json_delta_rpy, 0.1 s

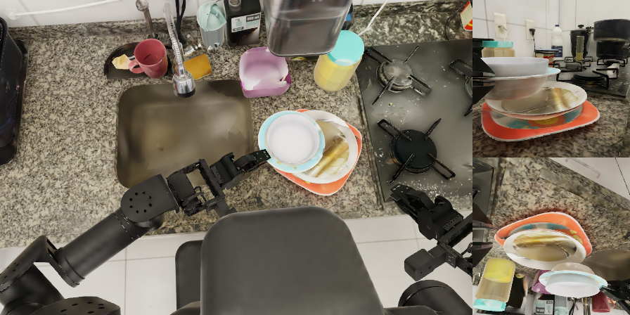R 258 -340 132, 71 41 -57, 50 28 82, 13. L 374 -45 108, 43 -87 -25, -11 23 -97, 2. Camera 96 39 957, 31 -2 -95, -7 -100 0

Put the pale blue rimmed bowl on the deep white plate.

{"right": {"grip": 0.12}, "left": {"position": {"x": 3.2, "y": -22.4, "z": -2.6}, "rotation": {"roll": -0.2, "pitch": -0.1, "yaw": -1.8}, "grip": 0.00}}
